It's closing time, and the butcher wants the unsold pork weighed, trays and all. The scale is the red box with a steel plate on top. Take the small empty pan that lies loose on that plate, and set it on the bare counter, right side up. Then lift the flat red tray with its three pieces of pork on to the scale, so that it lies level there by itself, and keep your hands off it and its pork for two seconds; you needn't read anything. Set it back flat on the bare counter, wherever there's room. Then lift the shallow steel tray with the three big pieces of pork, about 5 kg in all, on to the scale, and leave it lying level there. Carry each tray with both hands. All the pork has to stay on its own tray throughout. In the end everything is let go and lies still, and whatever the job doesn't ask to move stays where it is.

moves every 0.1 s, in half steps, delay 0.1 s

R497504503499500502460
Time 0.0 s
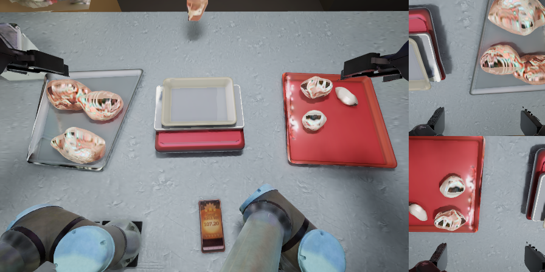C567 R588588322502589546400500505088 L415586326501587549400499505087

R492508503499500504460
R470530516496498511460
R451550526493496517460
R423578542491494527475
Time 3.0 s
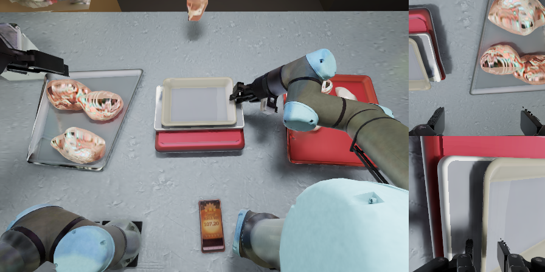C567 R528656352444580524418443498031 L415586326501587549400499505087

R496506500500500500470
R498504499498500499480
R498504499498500499481
hold
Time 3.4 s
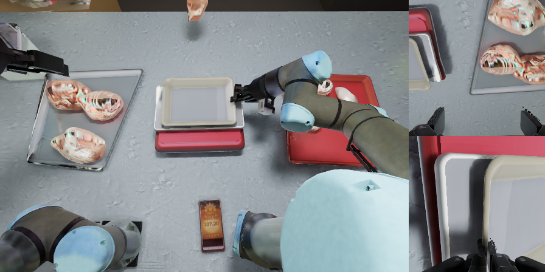C567 R527657353444579523418443498004 L415586326501587549400499505087

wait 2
R500494500
R500488500501500503498
R500466500500500506498
R500450500501500509498
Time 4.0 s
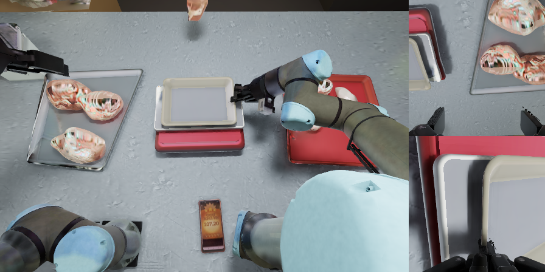C567 R527656353443579523419442498003 L415586326501587549400499505087

R502452501501500507498
R502468501502500505498
R501484503
R499490502
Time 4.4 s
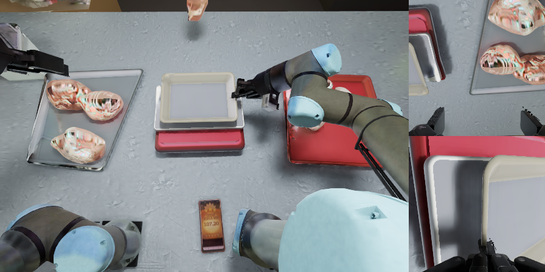C567 R527650352440577523421439498003 L415586326501587549400499505087

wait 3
R506498500
R511498500
R539498509
R563498519
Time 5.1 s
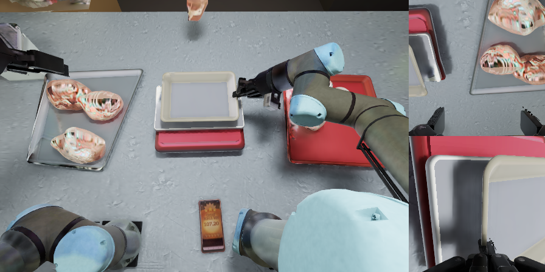C567 R528649353440576523421438498003 L415586326501587549400499505087

R597500554
R610502581
R618500619
R618500636
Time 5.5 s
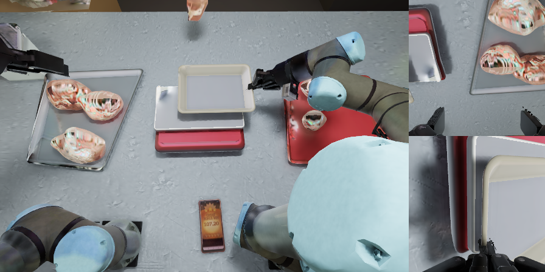C567 R545649363440576523421438498003 L415586326501587549400499505087

R619502649
R619502649
R616502650
R614502650
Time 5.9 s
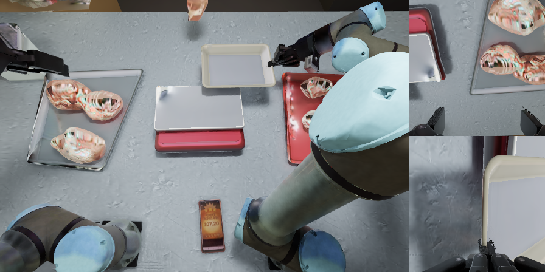C567 R567648390440576523421438498003 L415586326501587549400499505087

R594514648
R577524647
R537556644
R516578642
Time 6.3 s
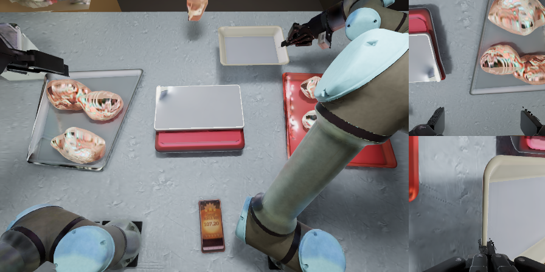C567 R583651417440576524421439498003 L415586326501587549400499505087

R494600623
R496602606
R494606564
R497604540
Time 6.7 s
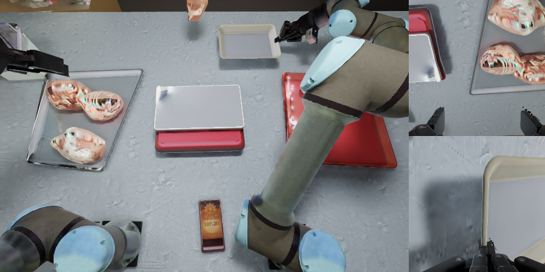C567 R583668439440576523421439498003 L415586326501587549400499505087

R497584512
R500566504
R500538500
R501530498
